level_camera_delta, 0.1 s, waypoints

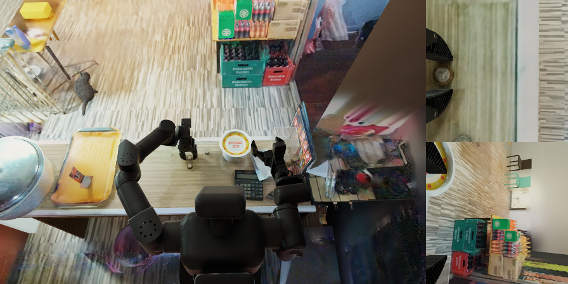R 232 1066 656, -16 28 95, 99 0 17, 105. L -152 1261 660, 0 100 0, 100 0 4, 40. Camera 1274, -1 86 51, 100 2 0

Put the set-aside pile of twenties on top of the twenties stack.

L500500500500500499478
